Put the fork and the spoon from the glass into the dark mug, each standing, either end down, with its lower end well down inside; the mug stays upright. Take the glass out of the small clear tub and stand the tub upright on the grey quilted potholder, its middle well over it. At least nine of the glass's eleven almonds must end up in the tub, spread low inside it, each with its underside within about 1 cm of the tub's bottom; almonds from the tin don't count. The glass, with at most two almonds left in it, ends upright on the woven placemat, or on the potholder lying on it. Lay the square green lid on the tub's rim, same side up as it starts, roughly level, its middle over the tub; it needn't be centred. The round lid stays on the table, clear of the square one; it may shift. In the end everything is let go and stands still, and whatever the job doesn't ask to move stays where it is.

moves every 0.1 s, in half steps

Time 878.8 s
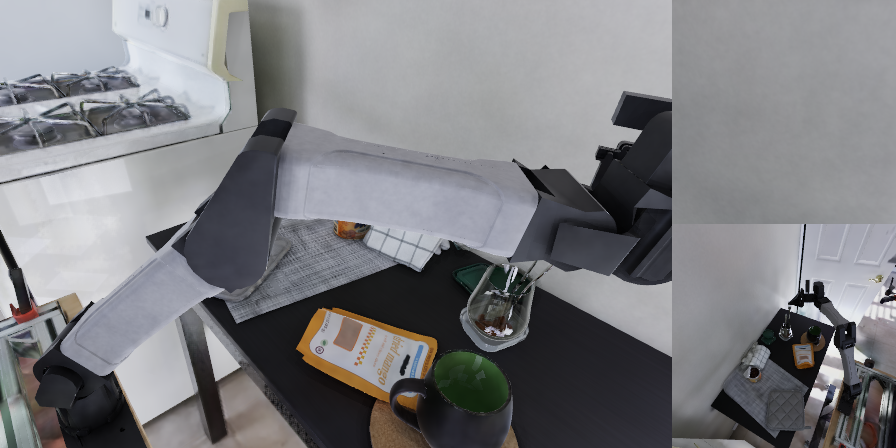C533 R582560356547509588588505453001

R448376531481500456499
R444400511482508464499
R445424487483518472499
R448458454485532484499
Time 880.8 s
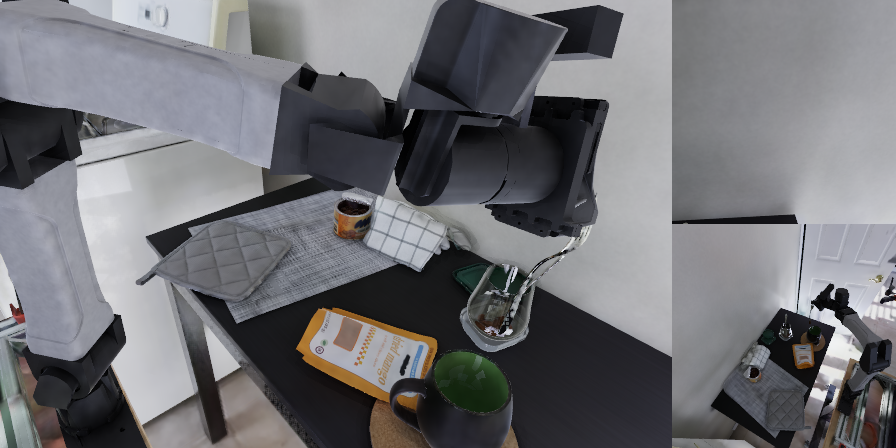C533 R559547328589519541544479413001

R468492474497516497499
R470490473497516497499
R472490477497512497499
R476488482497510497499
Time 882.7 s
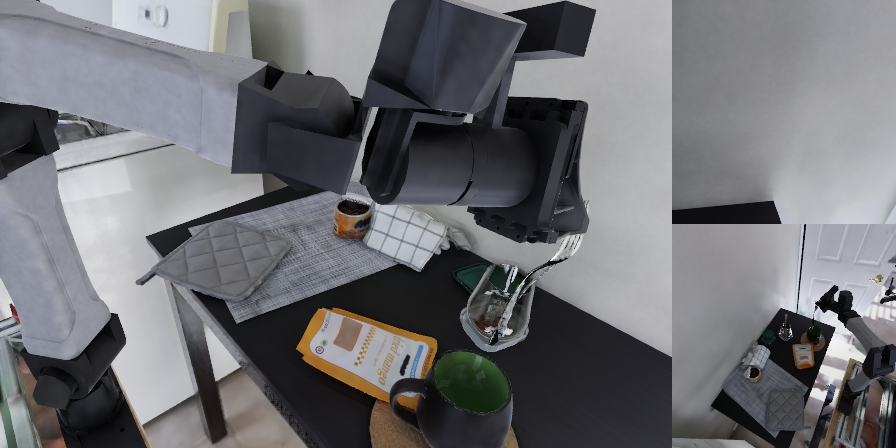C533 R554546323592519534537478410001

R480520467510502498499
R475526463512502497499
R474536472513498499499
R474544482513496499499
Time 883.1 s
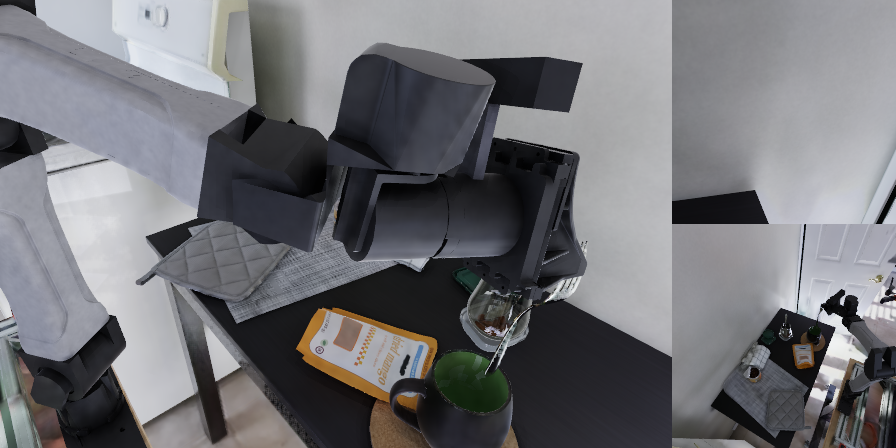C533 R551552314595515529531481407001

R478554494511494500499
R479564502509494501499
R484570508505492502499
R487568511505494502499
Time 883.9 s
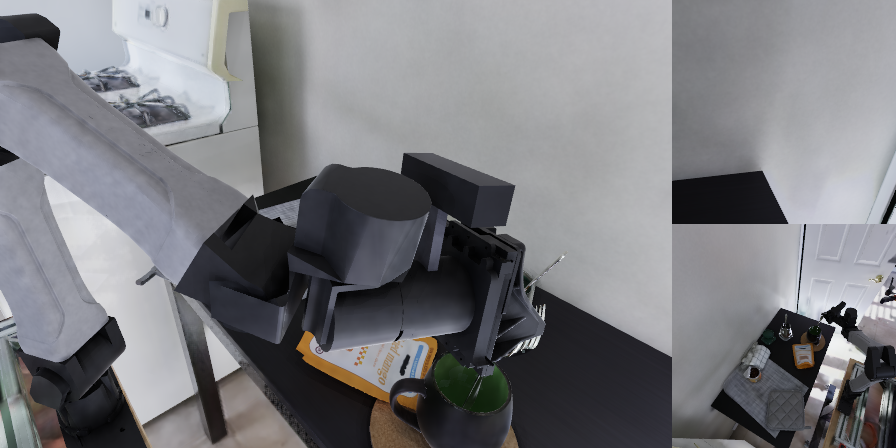C533 R546566313595511530531483407001

R500552506503496507499
R503552507504496509499
R505548507503496507499
R505544507502496506499
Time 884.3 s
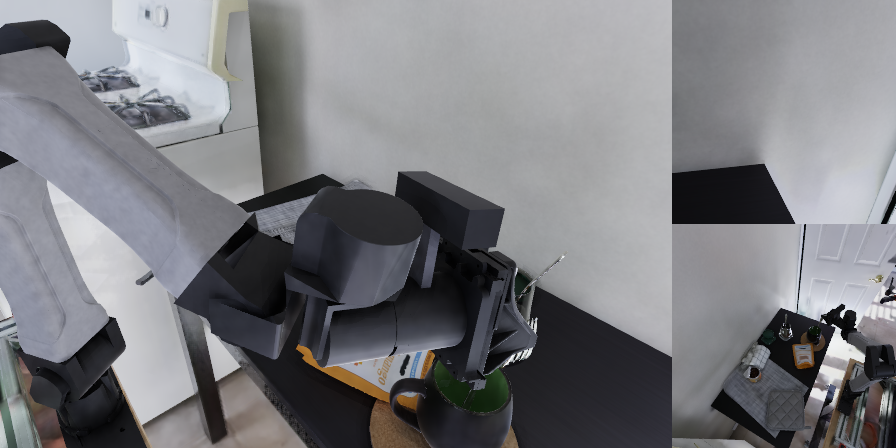C533 R546570313595512530531483407001

R505546507502496506499
R505546507503496507499
R505546507503496507499
R505540507503496507499
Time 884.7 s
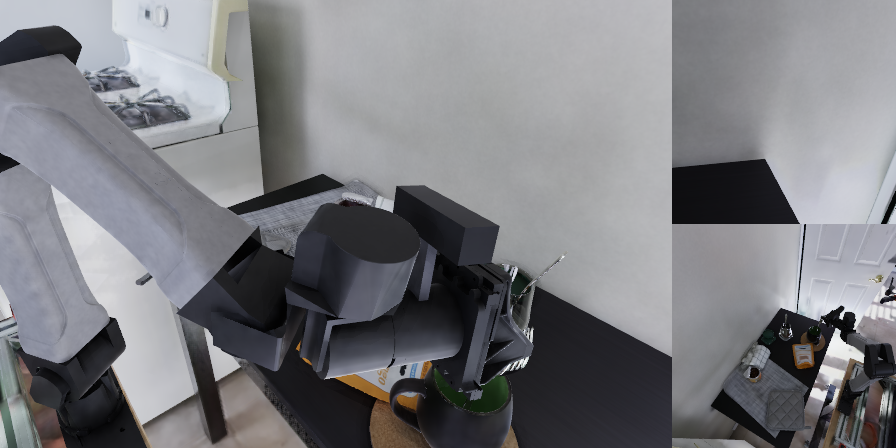C533 R546573313595512530531483407001

R505534507503496507499
R505528507502496506499
R505526507502496506499
R505526507502496506499
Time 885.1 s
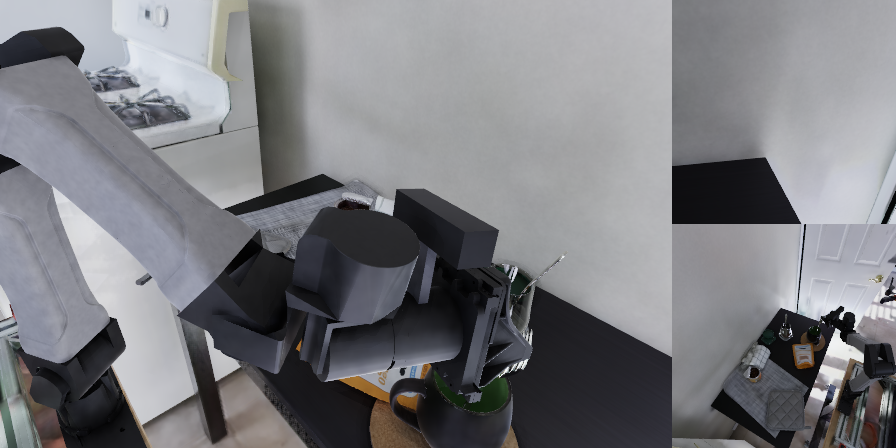C533 R546574313595512530532483407001

R505528507502496506499
R503522507502496506499
R500512506
R500502506
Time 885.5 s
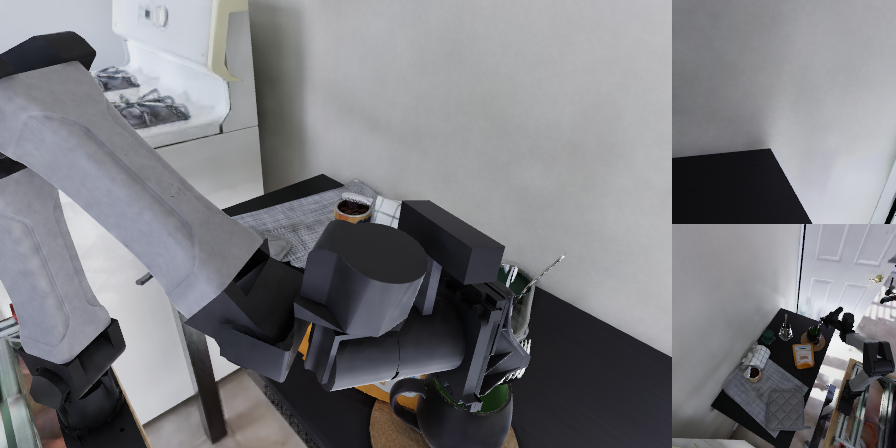C533 R546577313594514531533485407001

R500502504
hold
hold
hold
hold
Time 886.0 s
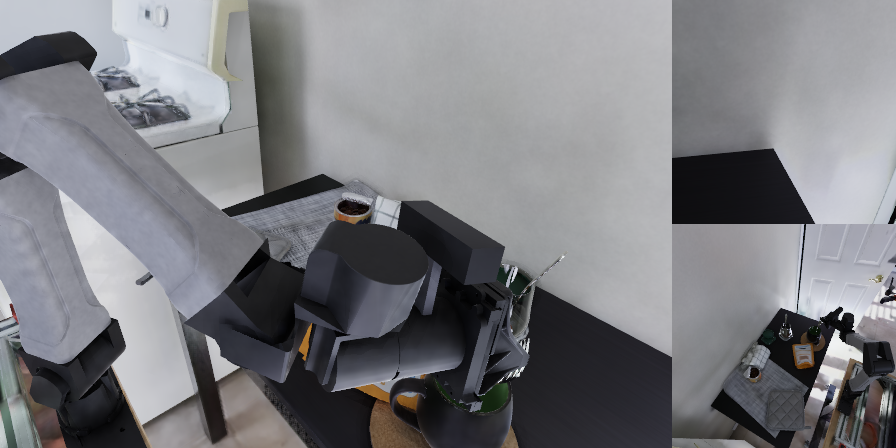C533 R546577314594514531533485407001

R500500500500500500529
R500500500500500500529
R500500500500500500522
hold
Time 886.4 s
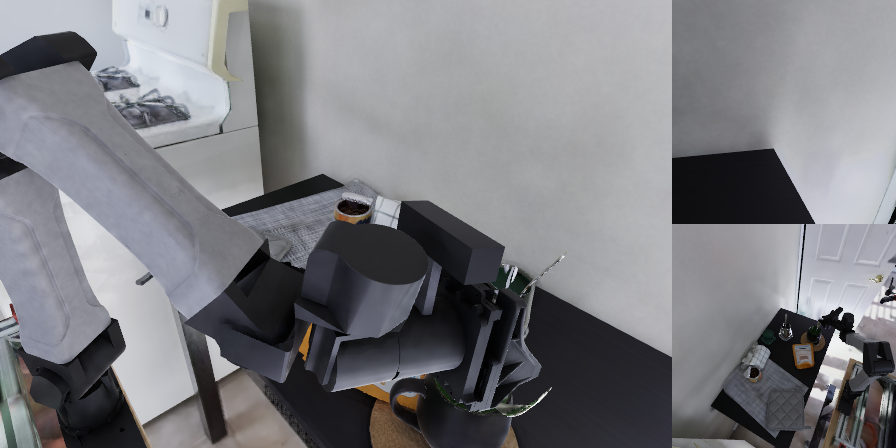C533 R546577314594514532533485407032

hold
hold
hold
hold
R488486496
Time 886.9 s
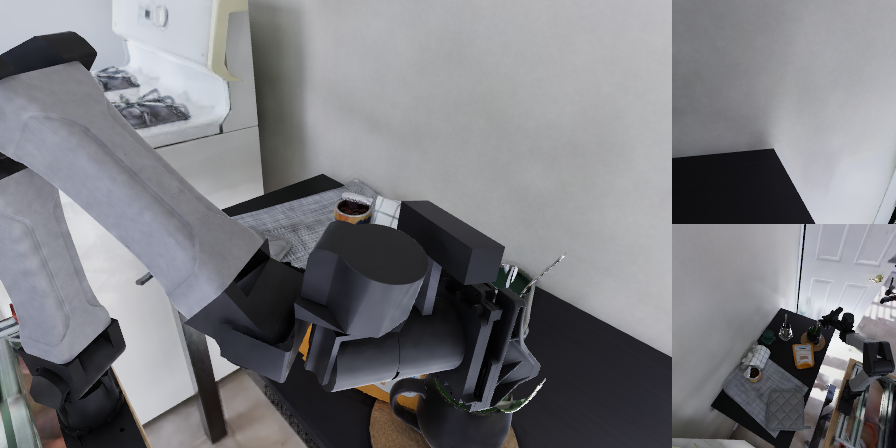C533 R546577314594514532534485407030

R474472493
R463458504500498504500
R460436514496496501500
R472434537491494506500
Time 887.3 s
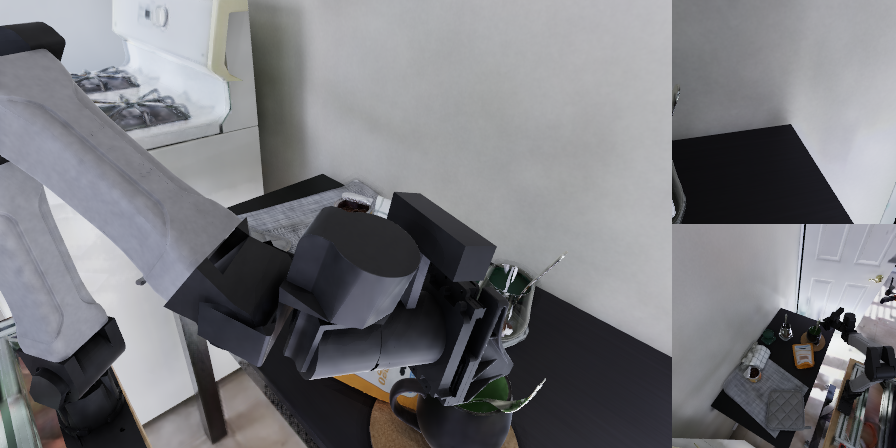C533 R540578316591524533536493407030

R488436552488492509500
R507436566485490510500
R517432571482492509500
R521434569482494509500
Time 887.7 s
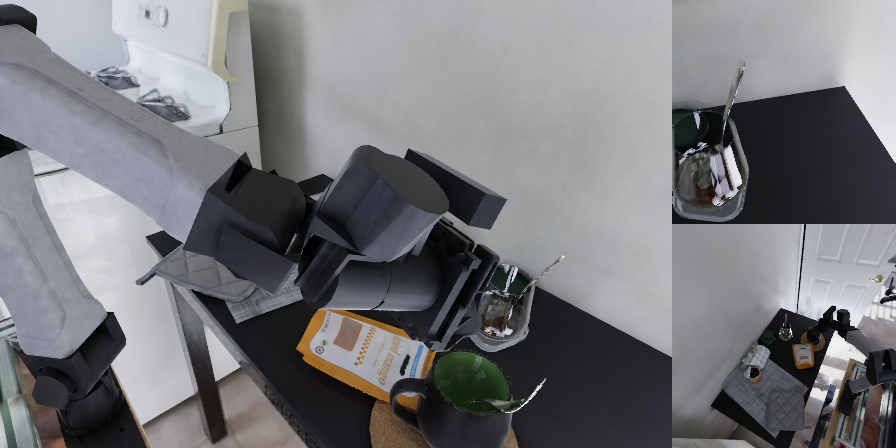C533 R537577329582541540545498410030

R523444568483496511500
R526458561484496513500
R524472551486498514500
R522474539487500510500
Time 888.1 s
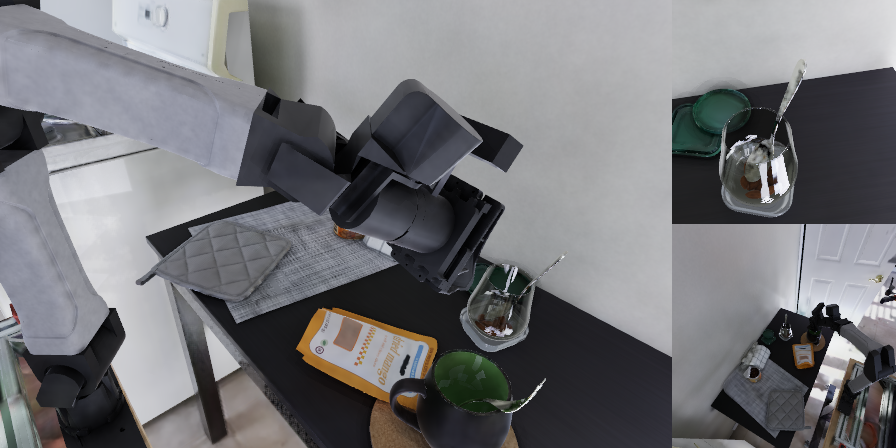C533 R537575341573554542550501413030

R521470520489502500500
R520468518493502498500
R517470517494502500500
R518472523494502502500
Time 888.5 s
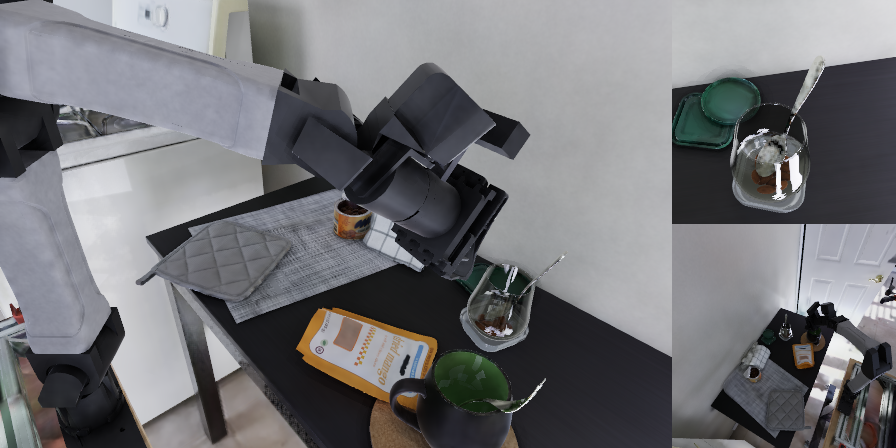C533 R538575344569559542551501414030

R515472522496502500500
R516472519496502500500
R516472518
R516472518496502500500
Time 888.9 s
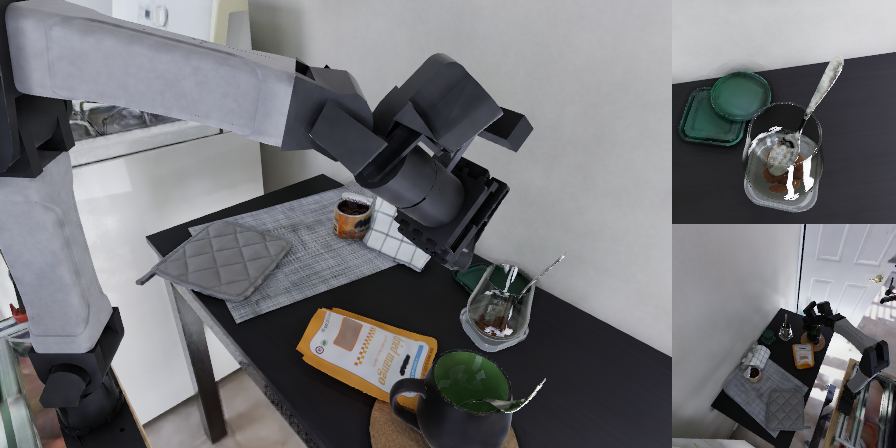C533 R538575348566562541552502414030

R514474518496502500500
R515472511
R515472505498502494500
R513474501498502494500
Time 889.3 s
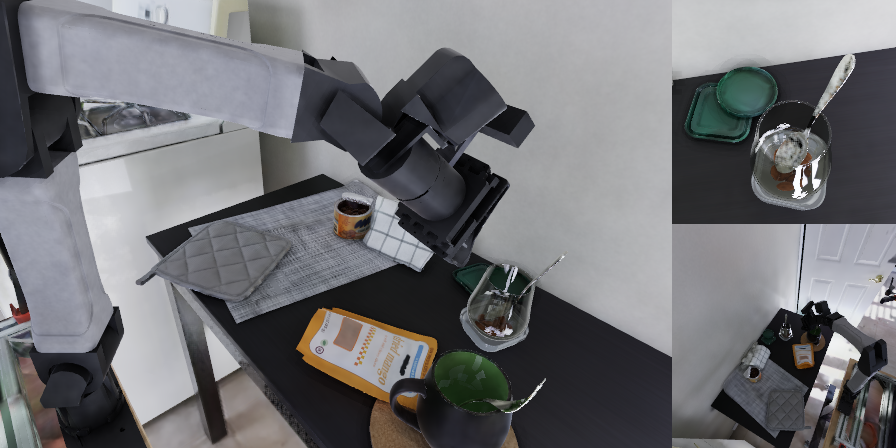C533 R538574349565564541552502415030

R513474501499502492500
R513474501499502492500
R512474502499502492500
R512476502500502494500
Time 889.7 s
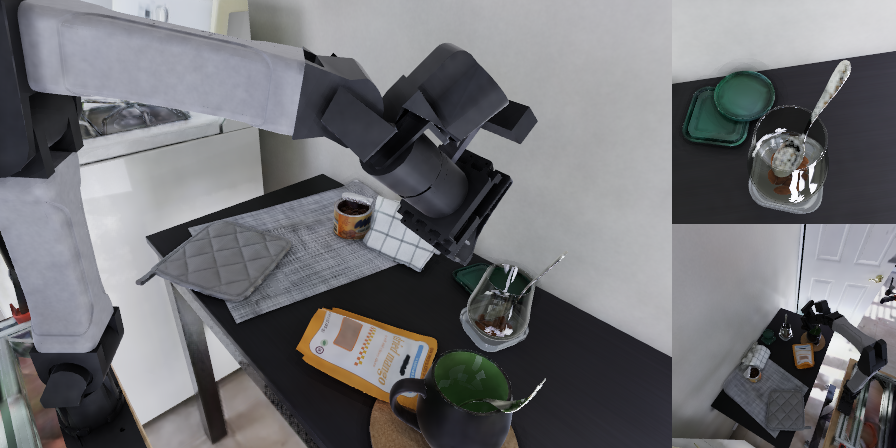C533 R539573349566563541552501414030

R507482502
R503490503
hold
hold
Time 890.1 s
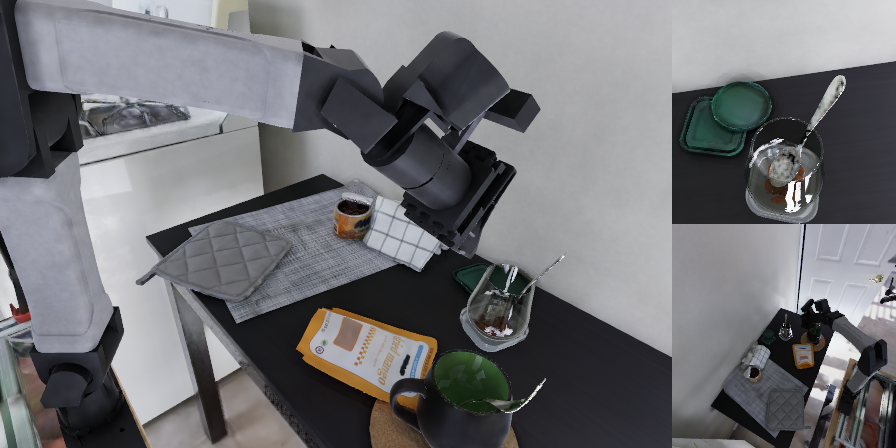C533 R540571350567562540551500414030

hold
hold
R512504504502508499514
R523506510503518497514
R541512518505530496506
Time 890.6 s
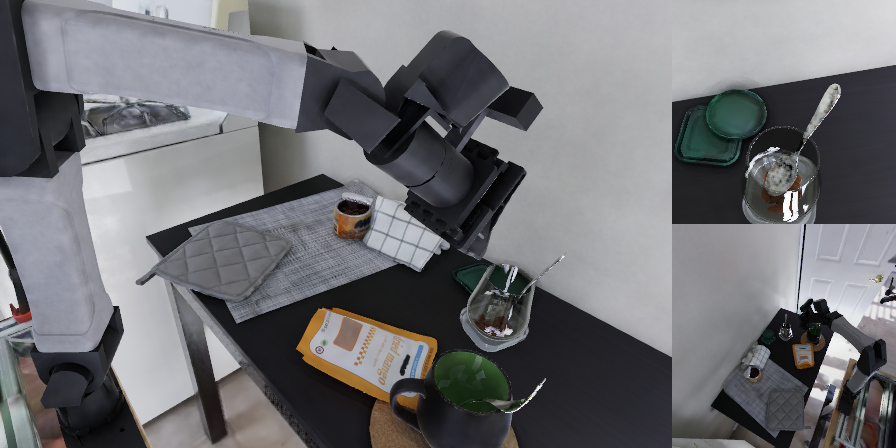C533 R542571351570561538548500412045

R549518520505540496500
R554526517508548499500
R557524514507554497500
R563518512509556496500
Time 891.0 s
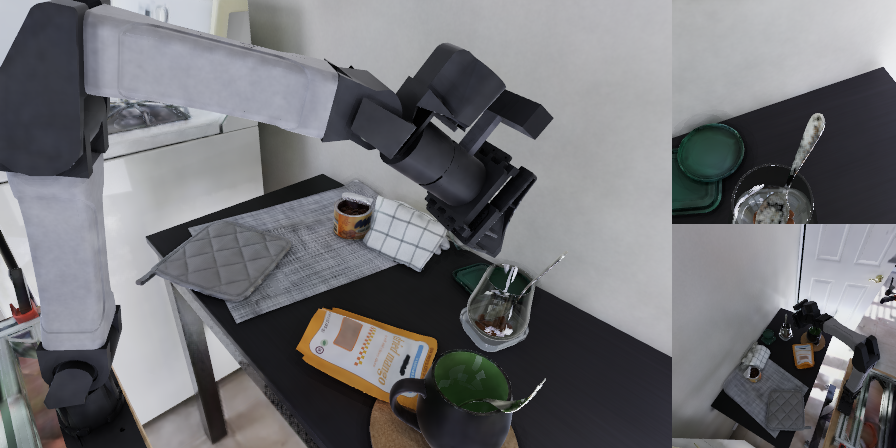C533 R550574356576558527532502405044

R565514511510558494500
R566512510510560492500
R564512509510560492500
R564514509509558490500
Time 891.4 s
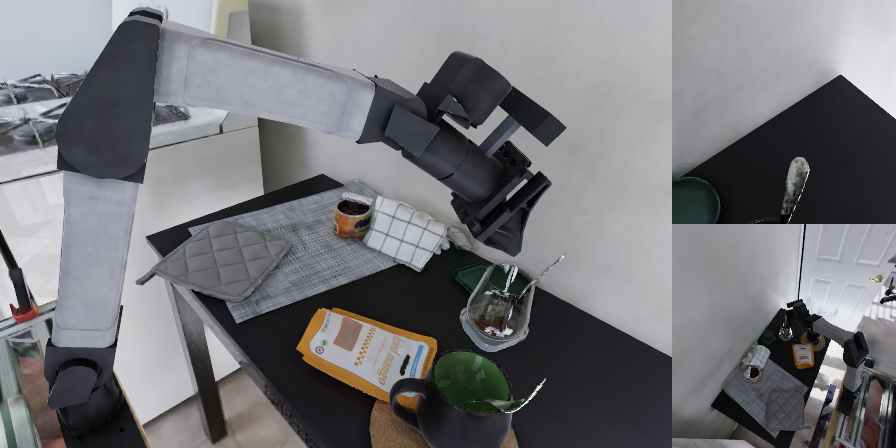C533 R561577361583555505503505400044

R565514507509556490500
R568518499507548491500
R565524491506538493500
R542522486505526496500
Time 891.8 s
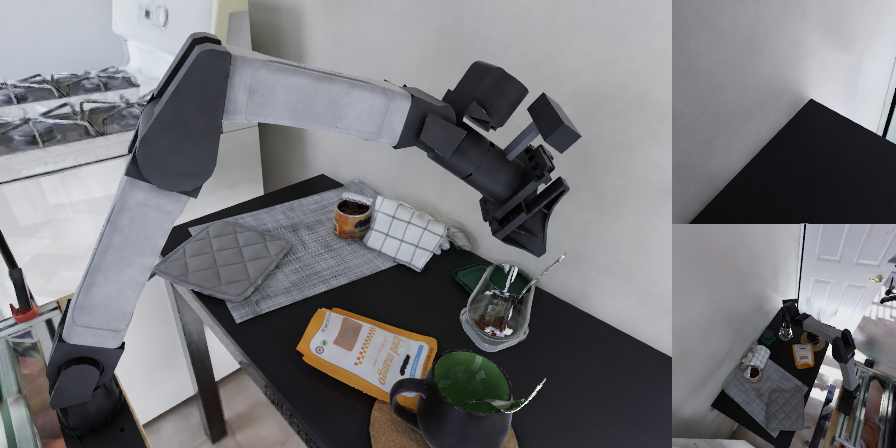C533 R572580364585551489482509402044

R534524482502518499500
R533520480502512499500
R537518479502508499500
R528524478
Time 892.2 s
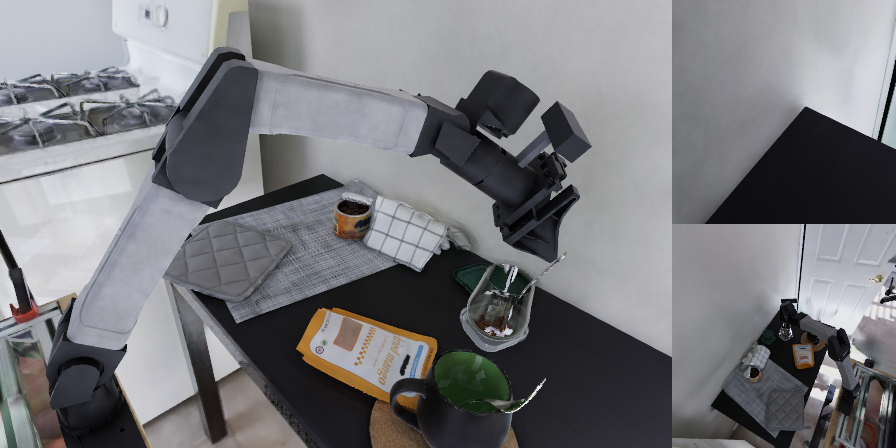C533 R577582364585550486478510403044

R525524477
R524522473
R523520476
R521518477
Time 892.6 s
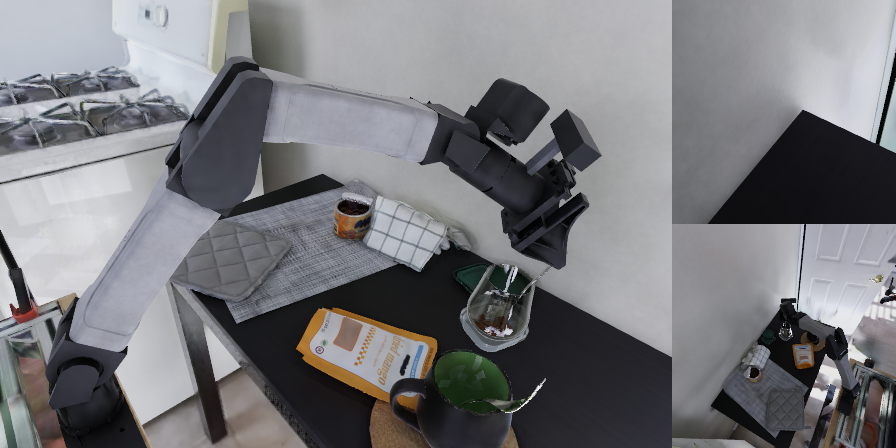C533 R580584363585550485477510403044

R520520479
R520522479
R516520481
R510518481
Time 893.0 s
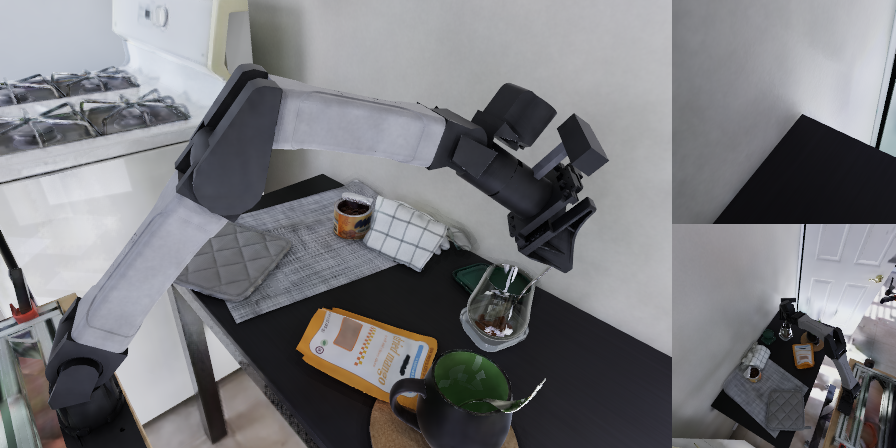C533 R582585363585550484476510404044

R506514483
R506512483
R506512483
R504512483
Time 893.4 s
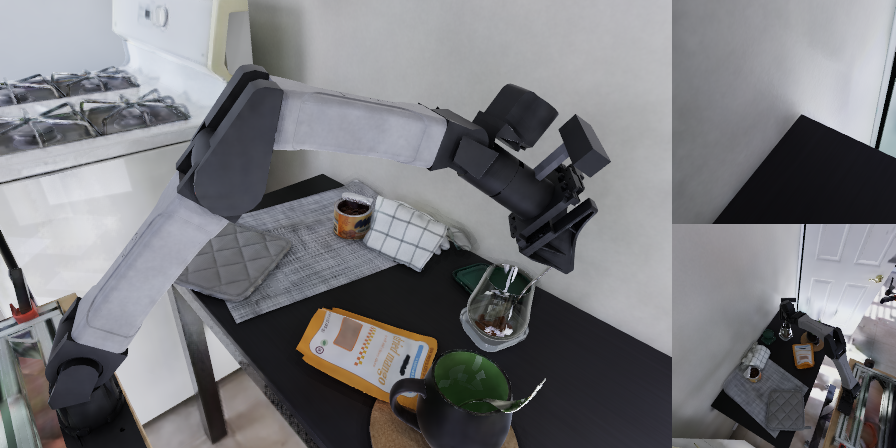C533 R582585362585550484476511404044

R503512486
R502512493
R499508498
R499506503
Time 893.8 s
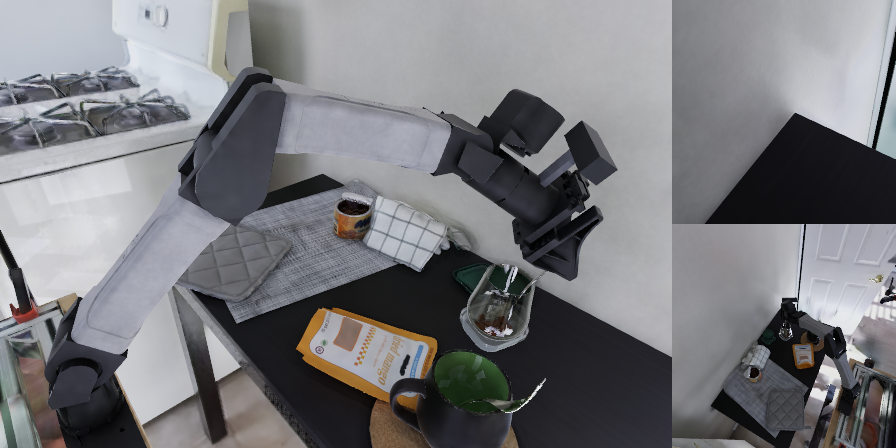C533 R583586360584551484475511404044

hold
hold
hold
R500502500498500501460
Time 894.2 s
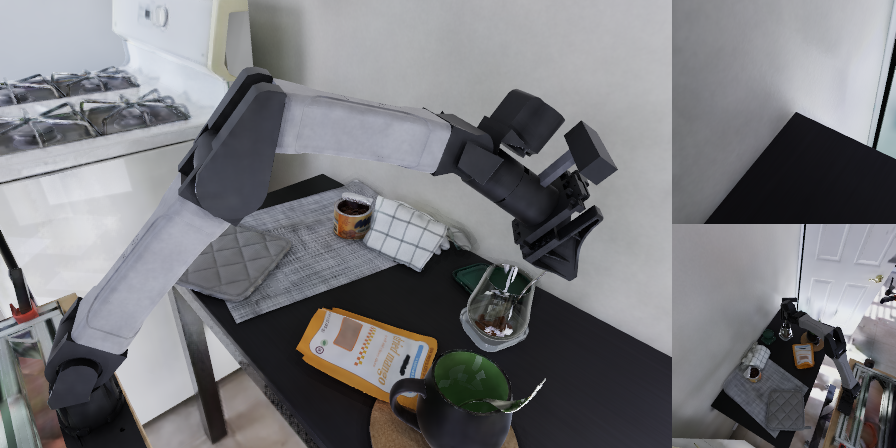C533 R583586360584551484476510404036

R500502500498500501460
R500500500500500500472
R500498500499502498489
R500498500499502498490
R500498500500502500490
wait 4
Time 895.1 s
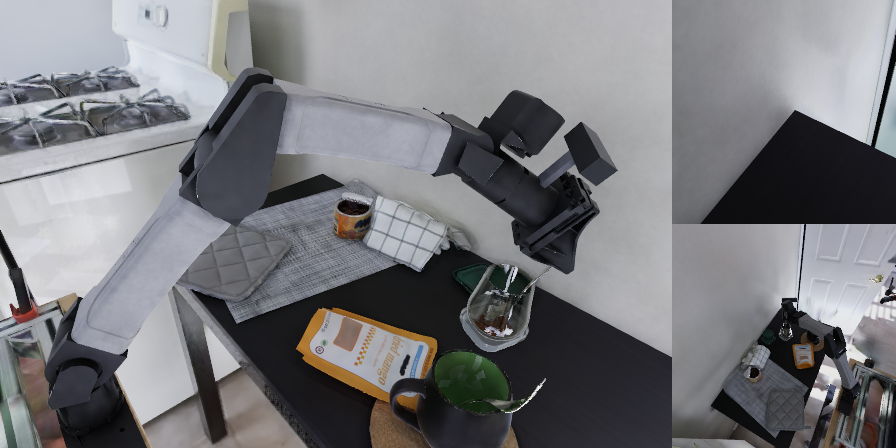C533 R583587360584552484476510403011

hold
R498478501499500496490
R495458504498500494490
R490430502496498489490
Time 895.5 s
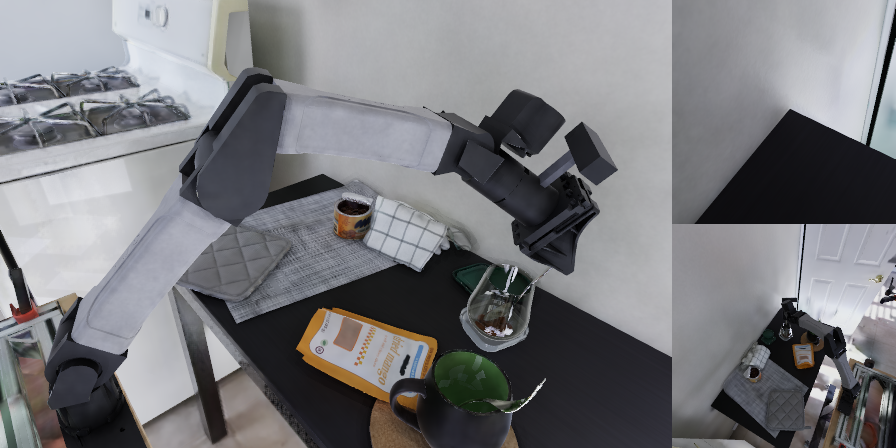C533 R582587360584552483475508404011

R488404503493498483490
R483378507490496476490
R477352511489496468490
R472332515489496461490
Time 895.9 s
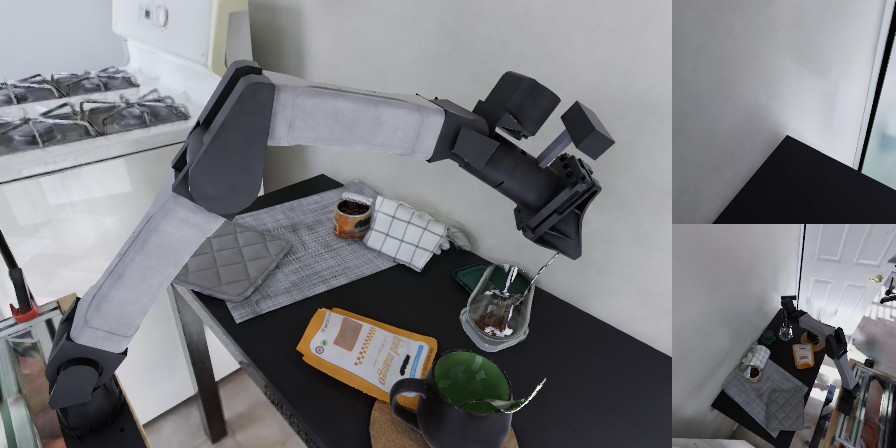C533 R582577360588544480475506403011

R461338515488496464490
R455362511485498472490
R452384510484498476490
R451402502486496480490
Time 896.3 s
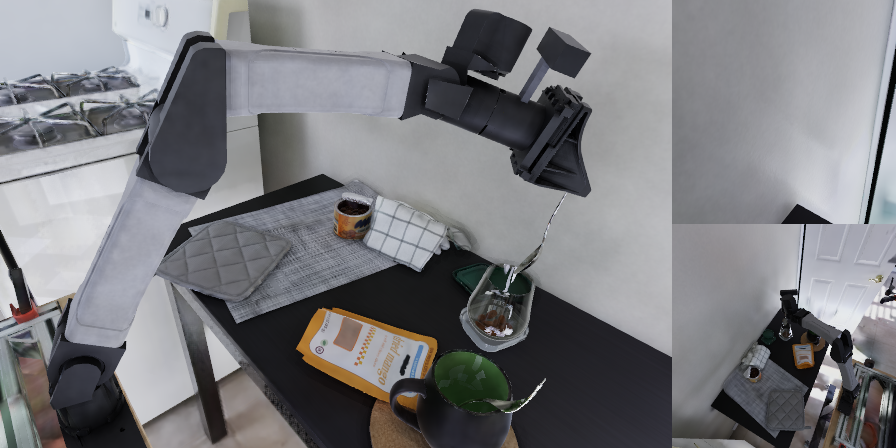C533 R580558363594529479477505403011

R448412493487492484490
R446430466491486488490
R446444446494480491490
R446460433497472497490
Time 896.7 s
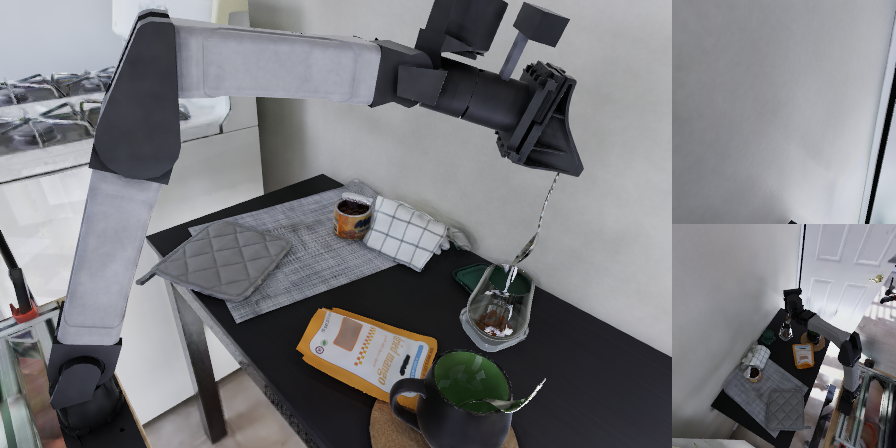C533 R573550359596523484483502402011

R450472423500468500490
R450480427501464502490
R447486441503458501490
R458484476502464499490
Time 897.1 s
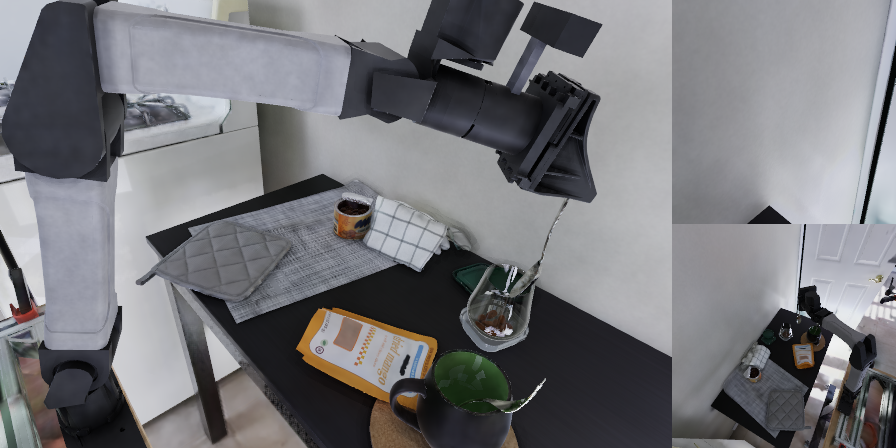C533 R568549343596526493492502400011

R459484484502464499490
R459486484502466499490
R453490480502468499490
R461488483501476497490
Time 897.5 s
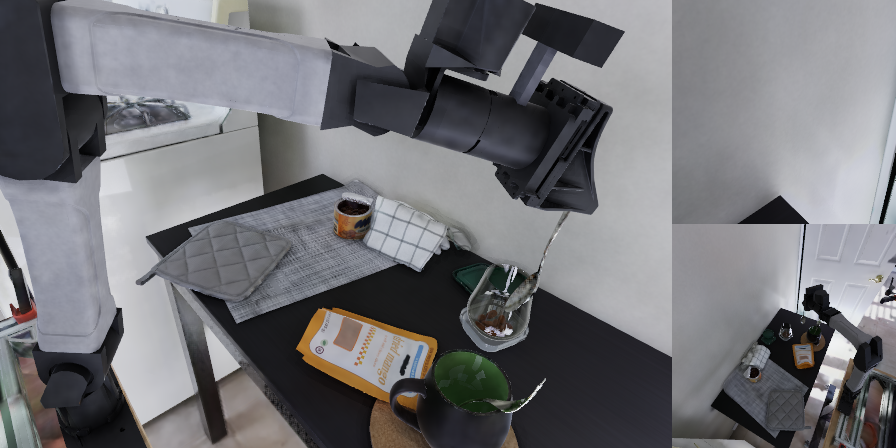C533 R565550338596528505504504400011

R461488489501478497490
R462490496501478497490
R462488491501480497490
R465486488499482498490
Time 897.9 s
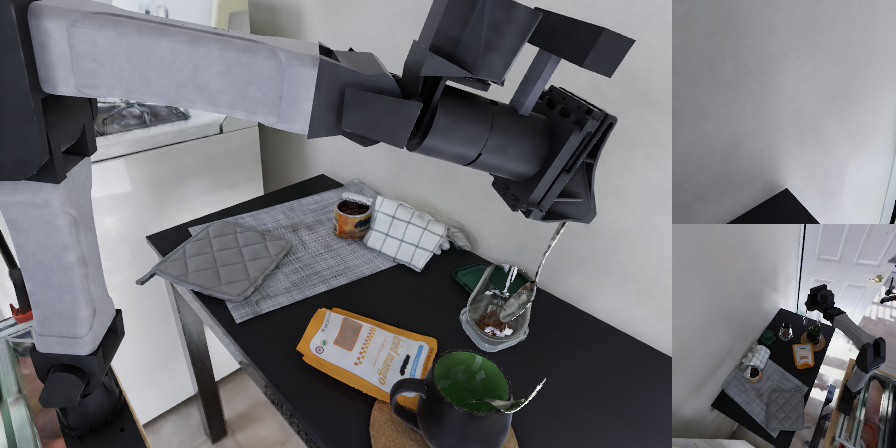C533 R563550335595528511510505401011

R467486492499484498490
R465488494499484498490
R465486492501484497490
R465488492501486497490
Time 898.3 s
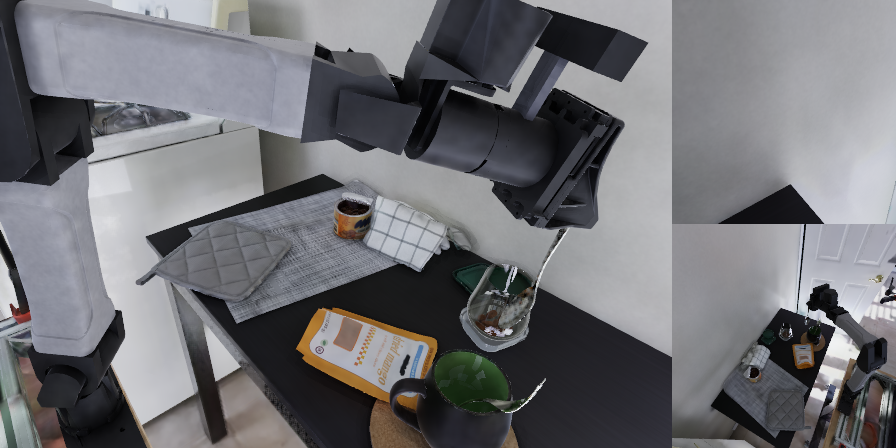C533 R562550332594529516515506401011

R467488498499488498490
R470490505499490498490
R471488507499492496490
R472488507499492496490
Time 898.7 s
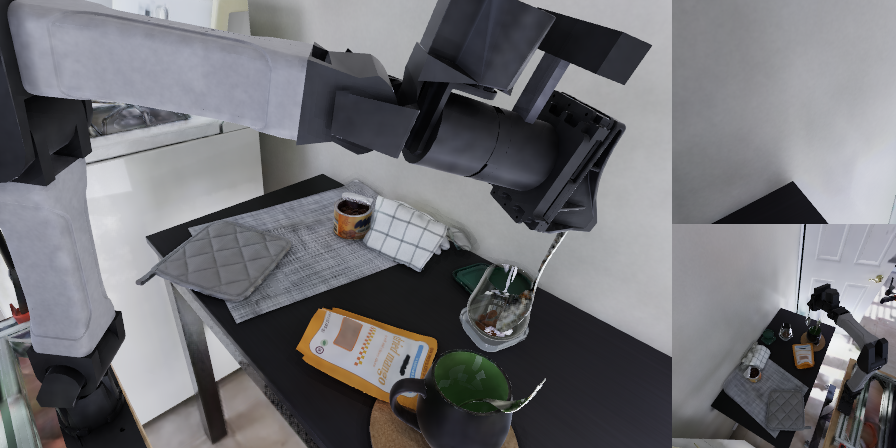C533 R561551332594529518517506402011

R474486504499494496490
R482484503500494496490
R487490501
R496500500
